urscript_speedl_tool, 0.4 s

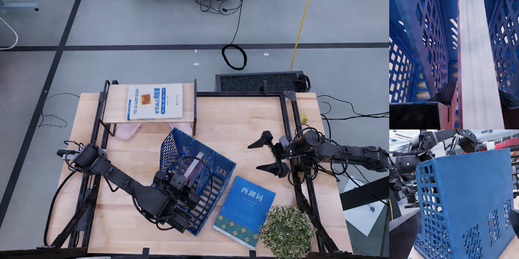R 188 824 272, -97 -9 -21, -23 19 96, 80. L -64 873 201, 39 69 61, 83 2 -56, 17. Camera 1041, -3 91 42, 100 3 0

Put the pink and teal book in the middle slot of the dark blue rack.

speedl(in_tool([0.000, 0.000, 0.000, 0.00, 0.00, 0.00]), a=5) # right
rq_move(0) # right
speedl(in_tool([0.003, -0.001, 0.003, 0.00, 0.01, 0.00]), a=5) # left
rq_move(255) # left
